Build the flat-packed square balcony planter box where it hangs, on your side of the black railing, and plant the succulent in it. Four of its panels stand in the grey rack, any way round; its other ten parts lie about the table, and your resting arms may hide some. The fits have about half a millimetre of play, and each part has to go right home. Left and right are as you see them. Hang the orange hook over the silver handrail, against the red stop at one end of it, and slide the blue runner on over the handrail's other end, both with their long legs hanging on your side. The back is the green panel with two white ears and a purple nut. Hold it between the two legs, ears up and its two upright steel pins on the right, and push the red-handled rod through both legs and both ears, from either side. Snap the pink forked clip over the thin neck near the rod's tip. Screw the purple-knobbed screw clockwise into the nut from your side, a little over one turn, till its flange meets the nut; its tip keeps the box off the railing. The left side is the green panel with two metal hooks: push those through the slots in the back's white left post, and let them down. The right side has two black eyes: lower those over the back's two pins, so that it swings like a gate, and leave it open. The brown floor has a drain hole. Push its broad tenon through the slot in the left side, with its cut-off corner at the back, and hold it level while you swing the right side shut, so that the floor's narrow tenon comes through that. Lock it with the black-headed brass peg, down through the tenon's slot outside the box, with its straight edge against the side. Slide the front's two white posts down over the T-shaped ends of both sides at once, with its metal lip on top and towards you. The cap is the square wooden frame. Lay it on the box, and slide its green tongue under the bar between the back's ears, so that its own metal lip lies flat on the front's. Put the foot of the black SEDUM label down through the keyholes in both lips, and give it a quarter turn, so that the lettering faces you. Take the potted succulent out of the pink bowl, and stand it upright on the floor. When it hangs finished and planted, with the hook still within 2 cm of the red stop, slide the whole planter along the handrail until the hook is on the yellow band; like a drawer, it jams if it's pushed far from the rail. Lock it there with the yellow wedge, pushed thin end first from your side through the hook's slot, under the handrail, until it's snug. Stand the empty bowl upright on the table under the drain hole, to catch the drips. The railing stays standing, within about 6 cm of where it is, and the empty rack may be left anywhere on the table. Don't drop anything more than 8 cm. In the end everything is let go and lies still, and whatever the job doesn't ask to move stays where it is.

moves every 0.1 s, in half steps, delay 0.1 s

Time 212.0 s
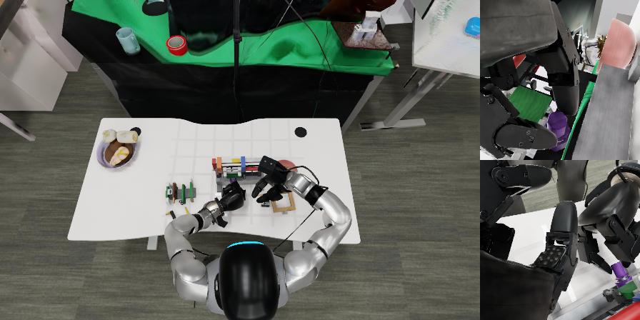C564 R510715314427524436467569564022e566681294 L491747337491546588402482499022e449703286

L502496501498496490483
L502498501498496493488
L502498501498498493493
L502498501499498494493
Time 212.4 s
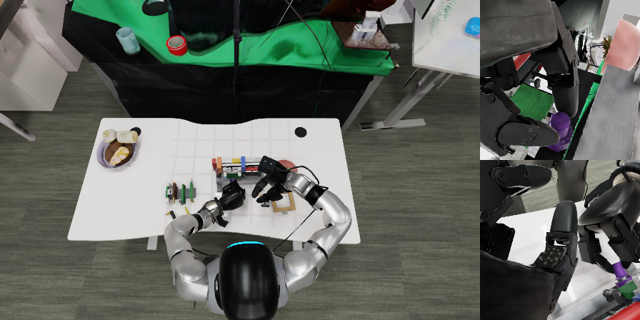C564 R510715314427524436467569564022e566681294 L491746337492547588401485499017e449703286

L503498500498498496493
hold
hold
hold
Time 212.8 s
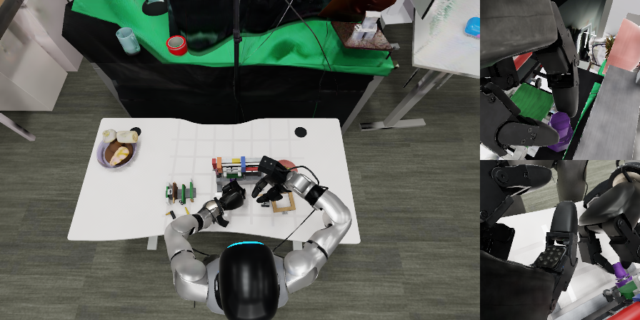C564 R510715314427524436467569564022e566681294 L491746337492548587401487498017e449703286

hold
L500500500502500504490
L500500500502500510490
L500500500506502524490
L503500500510502535490
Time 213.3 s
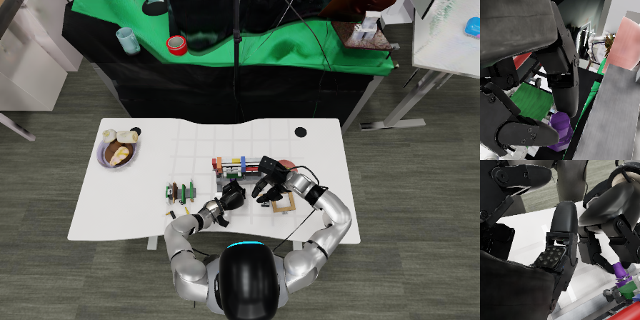C564 R510715314427524436467569564022e566681294 L491746337490548587401485497017e449703286

L500500500511504543490
L500500500513504547490
L500500500513506547490
L500500500514506548490
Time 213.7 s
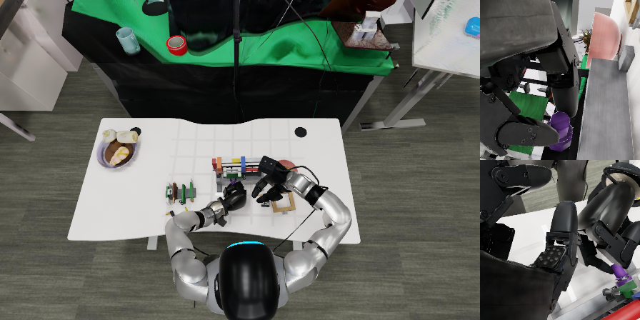C564 R510715314427524436467569564022e566681294 L492747337480540590408462497017e450699289

L499500502511508549490
L499500502511508549490
L497500503511508549490
L497500503510508550490
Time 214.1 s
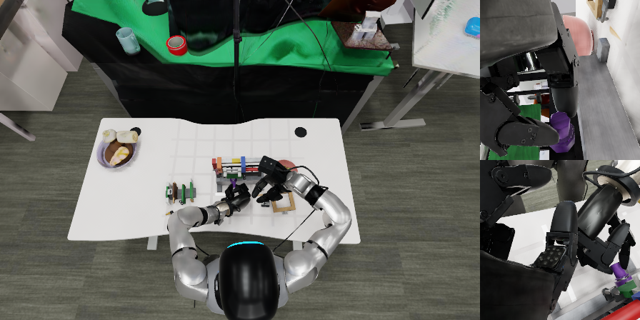C564 R510715314427524436467569564022e566681294 L492748337475528593421439497017e453695293

L496498502510510550490
L496498502510510550490
L496500502510512550490
L496500502507512550490
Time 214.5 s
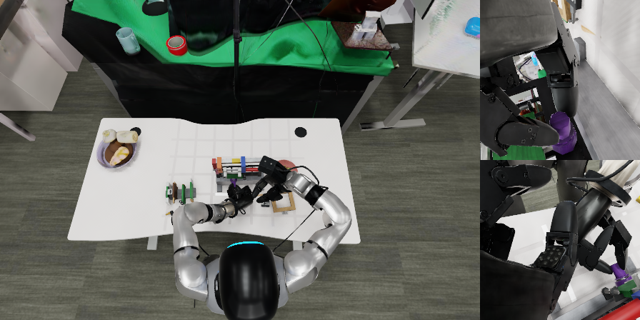C564 R510715314427524436467569564022e566681294 L492749337473516595440420497017e458691296

L495500503506512552490
L493500502506512552490
L492500504505512551490
L492500504503512549490
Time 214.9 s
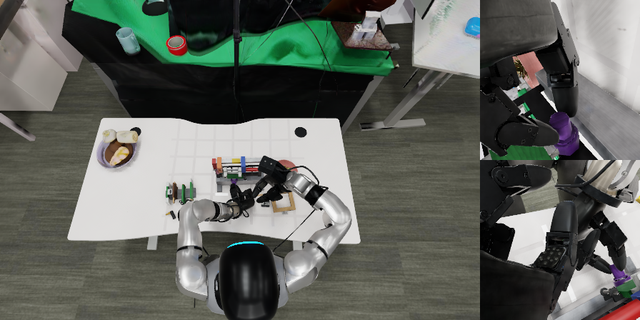C564 R510715314427524436467569564022e566681294 L492749337477506597465406498017e463688297

L492500504503512549490
L491500505503512549490
L489498507503512549490
L489498507503510547490
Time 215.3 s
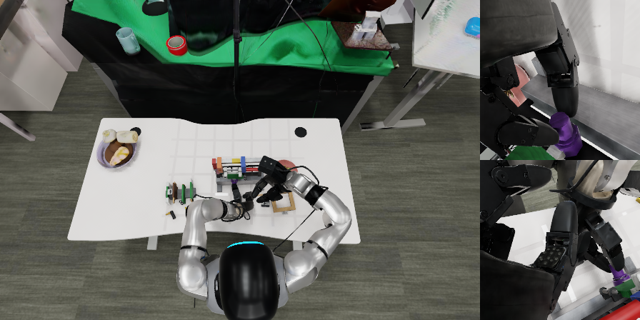C564 R510715314427524436467569564022e566681294 L492750336484500599491400499017e469686298

L489498507500508537490e513504497
L491498508501506527490e504506498
L494496508501504514490
L495496509502504510490
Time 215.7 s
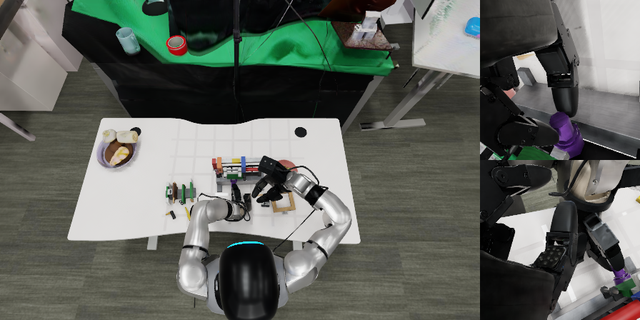C564 R510715314427524436467569564022e566681294 L490750336488499599509400500017e472686298

L496496507503502505490
L495498506505502504490
L496498507
L496498507
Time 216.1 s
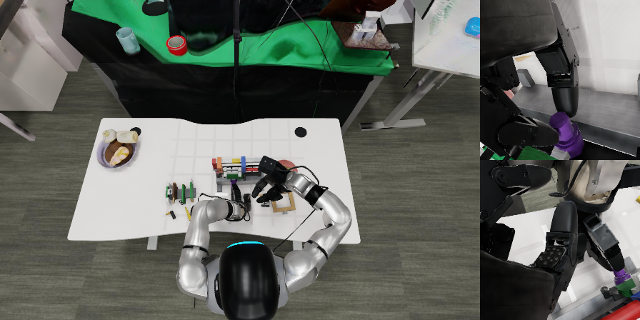C564 R510715314427524436467569564022e566681294 L490750336489499599511401500017e473687298

L495496506
L497498503
L497498503
L497498503
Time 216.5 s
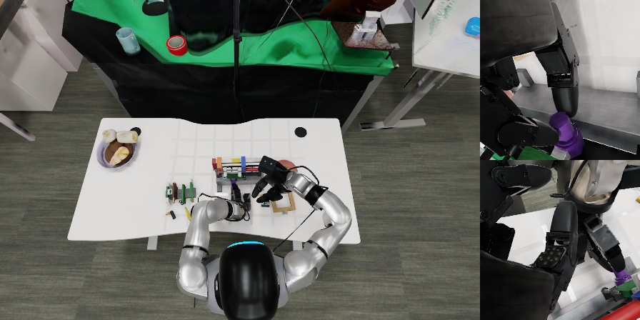C564 R510715314427524436467569564022e566681294 L490750336490498599511401499017e473687298

L497498503
L497498503
L497498503
L497498503
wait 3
L499498502500500500514
L499498502500500500514
L499498502500500500511
L501500498500500500507
L504500495498500499506
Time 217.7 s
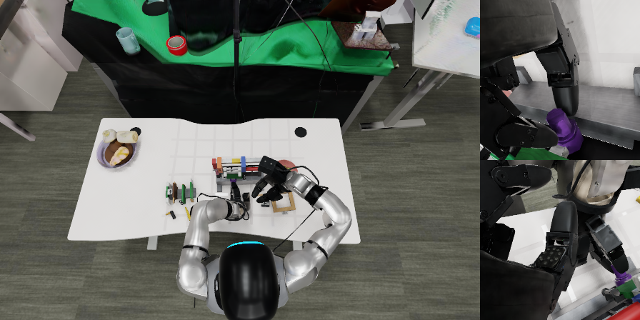C564 R510715314427524436467569564022e566681294 L489750337489497599512401498020e472687298

L504502495498500499505
L504502495497500500505
L503502497498500499505
L503502497498500499505
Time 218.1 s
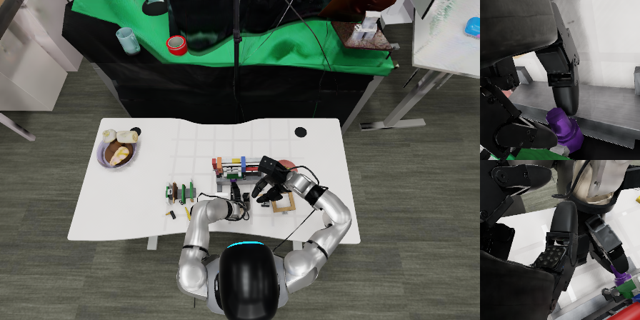C564 R510715314427524436467569564022e566681294 L490750337489497599512401498021e472687298

L503502497499498494505
L500500500499498492500
L500500500501494480500
L500502500500492472500
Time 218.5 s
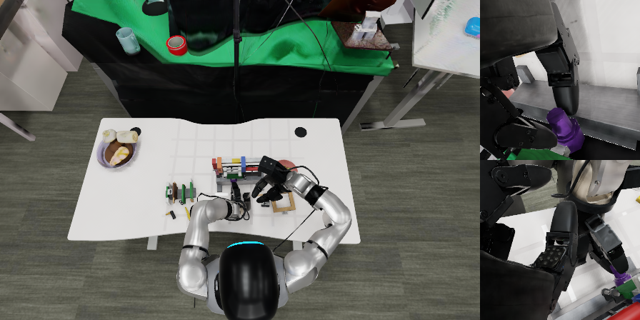C564 R510715314427524436467569564022e566681294 L490750337489497599509400498022e471687298

L501502498501490462500
L504502498501490459500
L507500498500492456500
L508500496499492455500
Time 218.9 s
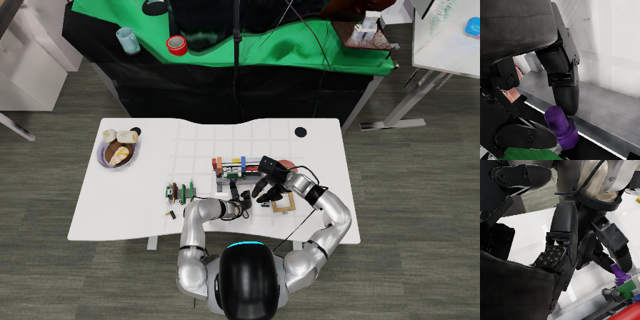C564 R510715314427524436467569564022e566681294 L490750337481500598488401498022e466687298

L507500498499492455500
L510500498497492453500
L511498499497492453500
L511496499496492452500e481508495
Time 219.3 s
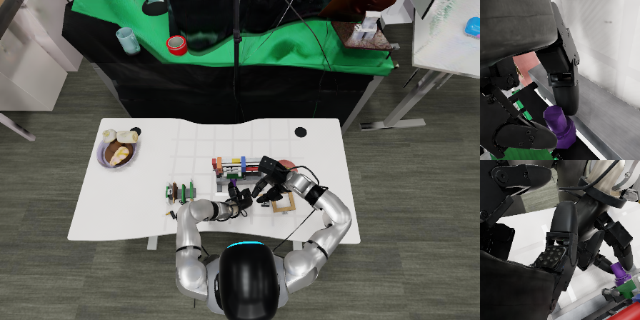C564 R510715314427524436467569564022e566681294 L490750337475507597464407497022e461689297

L511496499494494454500e484508494
L507498498493492452500
L501498498494490454500
L503498500494490454500
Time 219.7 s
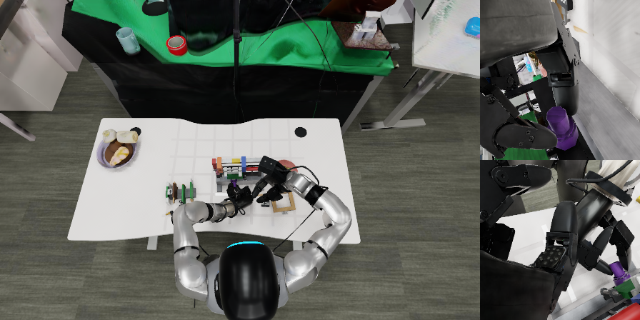C564 R510715314427524436467569564022e566681294 L491749337474516595441419498022e457691295

L506496502493492455500
L506494502493494458500
L506494502496494468500
L506494502496496476500
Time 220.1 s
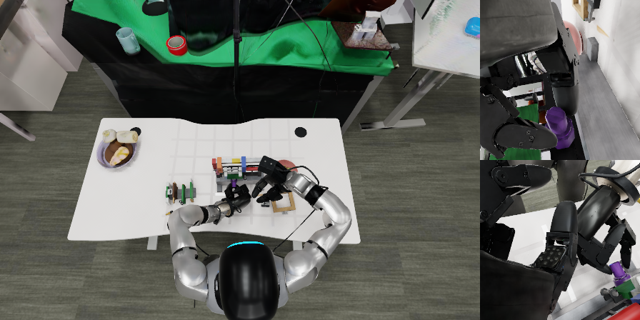C564 R510715314427524436467569564022e566681294 L491748337475526593424435498022e453694293

L504496501499498486483
L502498501499498492483
L502498501498498496488
L502498501498498496493
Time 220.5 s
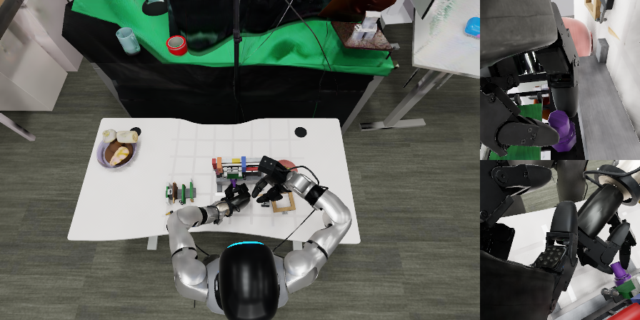C564 R510715314427524436467569564022e566681294 L492748337476529593420440498017e452695292

L501500498498498496493
L500498500500498497493
hold
hold
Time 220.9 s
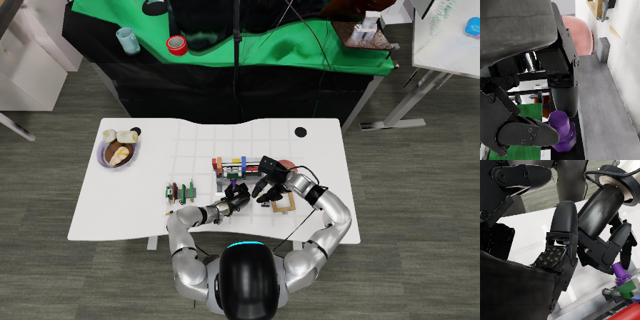C564 R510715314427524436467569564022e566681294 L492747337476529592419441498017e452695292

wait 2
L500500500502502504490
L500500500501502508490
L500500500503504521490
L502500501506506531490
L502502501508508540490
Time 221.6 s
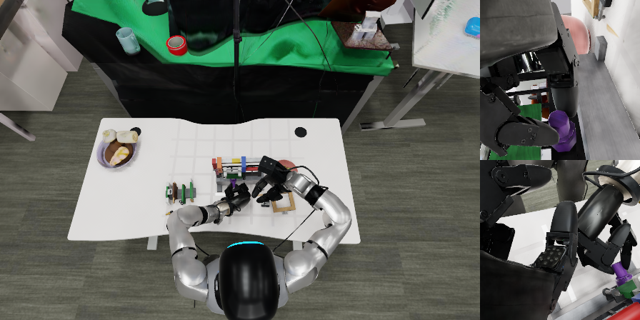C564 R510715314427524436467569564022e566681294 L491748337474528593423437497017e453694293

L500500500510510545490
L500500500508510546490
L497500500508512546490
L497502500507512548490
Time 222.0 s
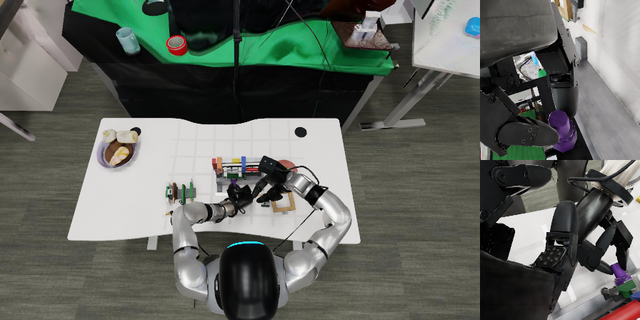C564 R510715314427524436467569564022e566681294 L492748337473518595439420498017e457691295

L494502501507512548490
L496500502506512549490
L496500502504512548490
L493500502504512548490
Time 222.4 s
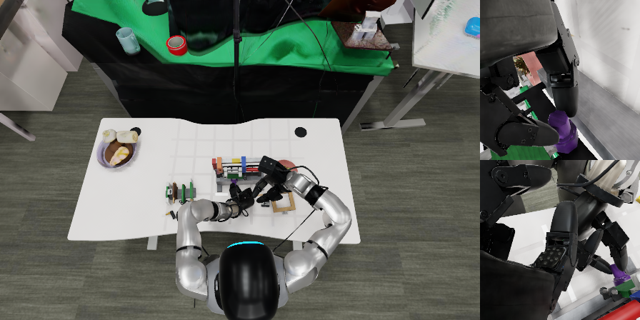C564 R510715314427524436467569564022e566681294 L492749337477508597462408499017e462688297

L492500504504512548490
L492500504503512549490
L491500505501512548490
L489500504501512545490
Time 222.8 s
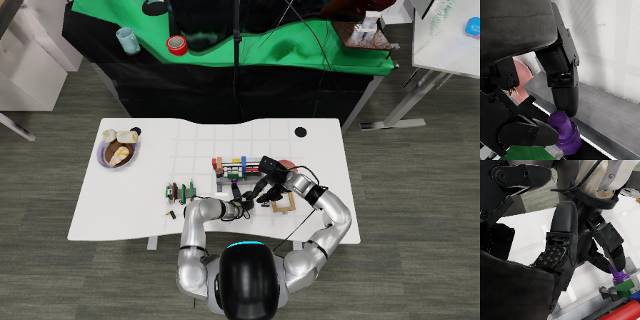C564 R510715314427524436467569564022e566681294 L492750336483502599486401499017e468686298

L491500505501510543490
L491498505502508535490
L488498505501504527490e504504498
L486498507502502517490e496506499
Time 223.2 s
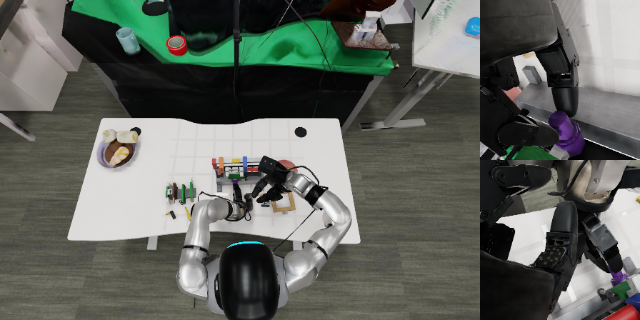C564 R510715314427524436467569564022e566681294 L492750336488500599506400500017e473686298

L492498506502502510490
L493498505502502507490
L493500505502502507490
L493500505503502505490
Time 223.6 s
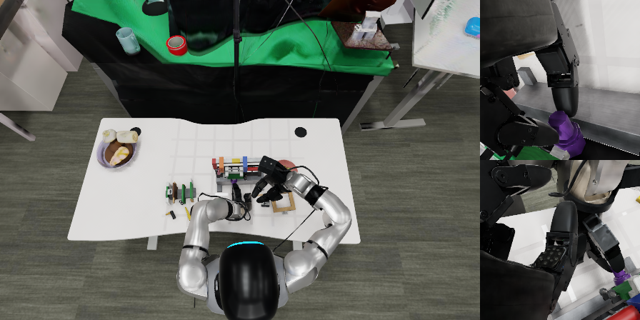C564 R510715314427524436467569564022e566681294 L491750336489499599509400500017e473686298

L493500505
L496500502
L496500502
hold
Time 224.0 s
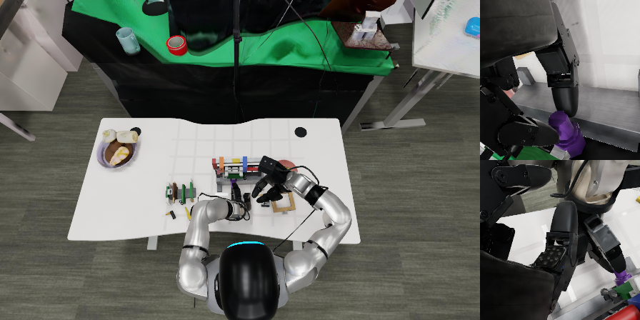C564 R510715314427524436467569564022e566681294 L490750337489498599511401499017e473686298

hold
hold
L499498502500500500516
L499500502500500500516
L499500502500500500512
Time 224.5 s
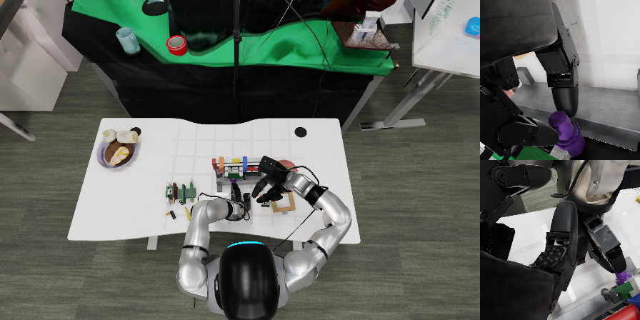C564 R510715314427524436467569564022e566681294 L490750337490498599511401499018e473686298

L500498500500500500508
L501498498498500499506
L501500498498500499506
L503498500498500499505
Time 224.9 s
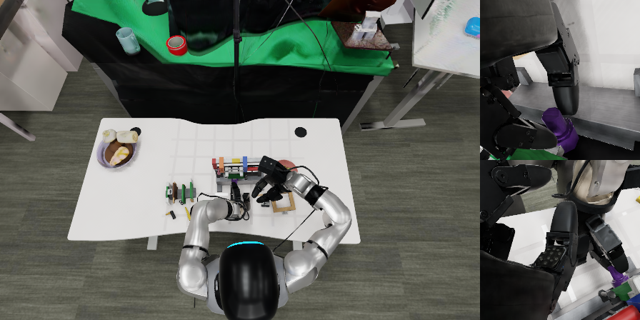C564 R510715314427524436467569564022e566681294 L490750337489498599512401499022e472686298

L503498500500500500505
L503498500500500500505
L503500500500500500505
hold
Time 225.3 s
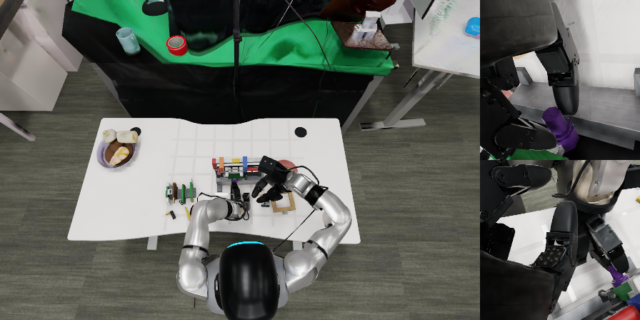C564 R510715314427524436467569564022e566681294 L490750337489498599512401499023e472686298

hold
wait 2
L501500490
L501500480
L505502463497500497500
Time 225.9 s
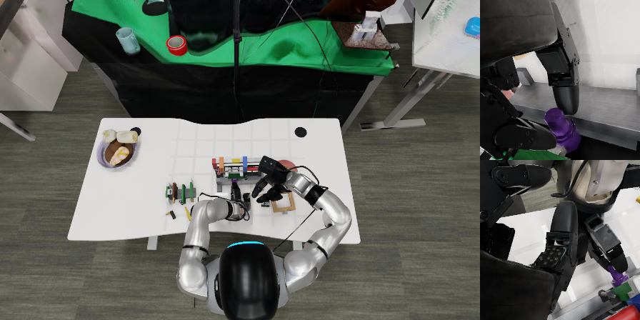C564 R510715314427524436467569564022e566681294 L490750336490498599512401499023e472686298

L504506451494498495500
L508512450487496487500
L514518452481496479500
L520522457475496471500
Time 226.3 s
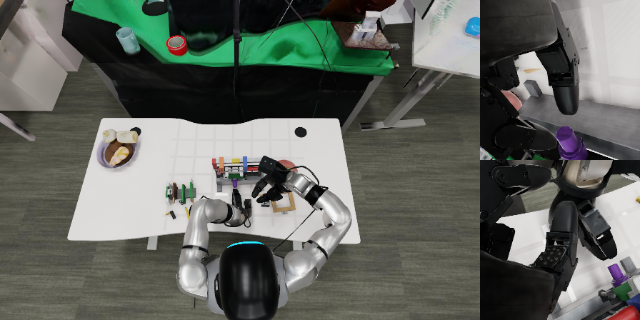C564 R510715314427524436467569564022e566681294 L491750329489502599508400503023e471685298

L526524457471494466500
L532520456470494462500
L533516457471494460500
L535510459471496460500
